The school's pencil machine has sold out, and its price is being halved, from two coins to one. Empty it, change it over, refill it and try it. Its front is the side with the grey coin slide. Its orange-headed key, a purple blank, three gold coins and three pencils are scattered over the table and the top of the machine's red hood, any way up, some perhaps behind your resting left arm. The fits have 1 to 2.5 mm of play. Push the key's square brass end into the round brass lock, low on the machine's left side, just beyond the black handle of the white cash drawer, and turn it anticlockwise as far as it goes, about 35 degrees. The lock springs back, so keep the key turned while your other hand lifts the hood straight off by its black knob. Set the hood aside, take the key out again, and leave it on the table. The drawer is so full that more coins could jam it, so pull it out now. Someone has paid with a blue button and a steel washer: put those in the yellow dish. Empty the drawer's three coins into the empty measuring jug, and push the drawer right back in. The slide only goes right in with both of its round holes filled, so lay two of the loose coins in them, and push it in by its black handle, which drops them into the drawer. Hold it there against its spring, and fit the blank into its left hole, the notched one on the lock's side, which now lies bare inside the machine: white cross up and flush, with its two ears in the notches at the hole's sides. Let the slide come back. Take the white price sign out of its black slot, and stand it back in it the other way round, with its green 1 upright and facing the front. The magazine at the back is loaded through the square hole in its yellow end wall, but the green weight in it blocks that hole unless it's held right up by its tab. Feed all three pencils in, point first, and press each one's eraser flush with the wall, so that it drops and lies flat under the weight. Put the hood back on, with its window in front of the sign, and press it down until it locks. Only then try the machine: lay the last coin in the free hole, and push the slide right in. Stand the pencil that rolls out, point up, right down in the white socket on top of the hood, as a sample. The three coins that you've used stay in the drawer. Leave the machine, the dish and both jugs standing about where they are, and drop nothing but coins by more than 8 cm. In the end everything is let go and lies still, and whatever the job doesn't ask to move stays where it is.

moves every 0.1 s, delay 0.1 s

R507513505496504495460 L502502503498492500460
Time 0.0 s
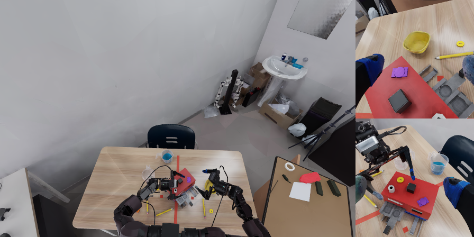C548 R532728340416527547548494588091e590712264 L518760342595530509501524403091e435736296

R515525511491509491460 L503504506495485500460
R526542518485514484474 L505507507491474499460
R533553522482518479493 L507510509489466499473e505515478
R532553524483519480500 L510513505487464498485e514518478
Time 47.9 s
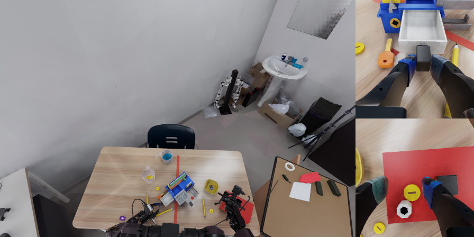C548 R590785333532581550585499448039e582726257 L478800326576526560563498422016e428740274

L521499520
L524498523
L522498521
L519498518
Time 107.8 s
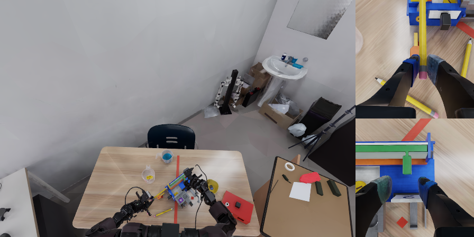C548 R518785359461578548577499564030e564738289 L468788333563558551564498423008e413724270

hold
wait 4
R496508504
R493515508
R491519508499499500500
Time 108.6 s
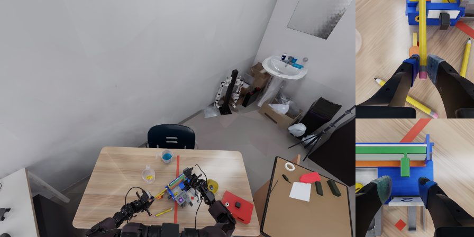C548 R517787361461578549576498564030e563738290 L468788333564558550563498423008e413724270

R491518508
R495511505500500499470
R498504502500500500470
R500500501500500500483
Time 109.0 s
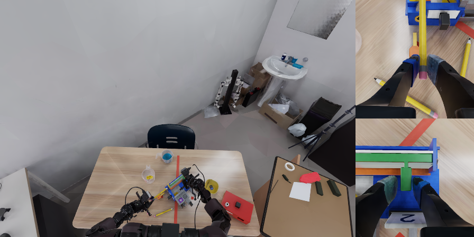C548 R515792363461578548576498565015e558739293 L468788333564558550563498423008e413724270

R500500500500500500489
R499500500500500500489
R499500500500500500489
R500491500
R501482501
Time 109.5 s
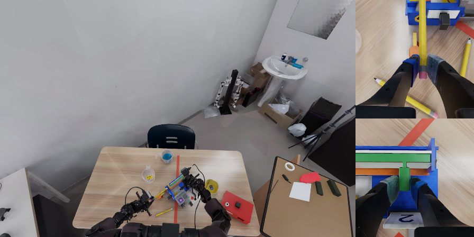C548 R515792363461578548576498565012e558738293 L468788333564558550563498423008e413724270

R501476501
R500476500501500501490
R499484500
R499493501
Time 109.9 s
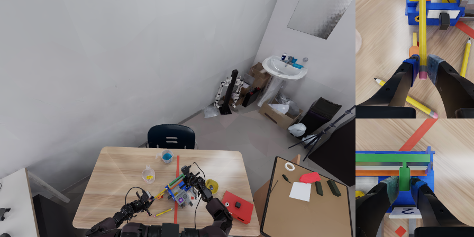C548 R515785363461579548576498565012e560737293 L468788333564558550563498423008e413724270

R500498501
hold
hold
hold
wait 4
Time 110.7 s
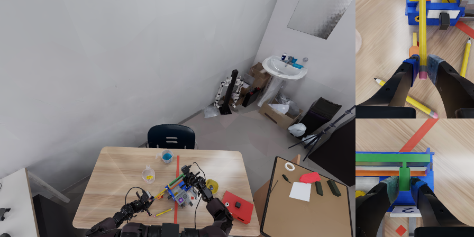C548 R515784363461578548576498565012e561737293 L468788333564558550563498423008e414724270

L503500502
L505501504
L506501504501500499493
L505501504
L505500505
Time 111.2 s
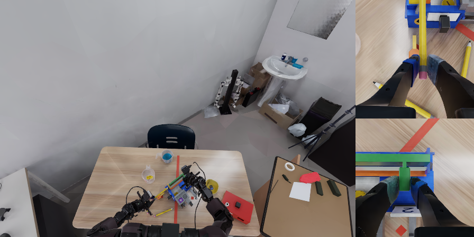C548 R515784363461578548576498565012e561737293 L470789334564558551563498423008e414725271

L505499506
L506500505
L506500505
L505500505
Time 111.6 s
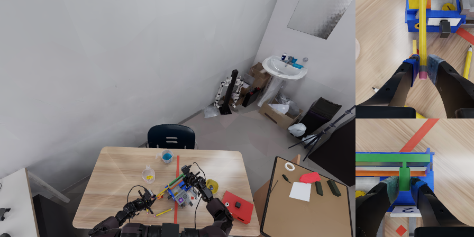C548 R515784363461578548576498565012e561737293 L472789335564557551563497423008e415727271

L503499503
L501499501
hold
hold
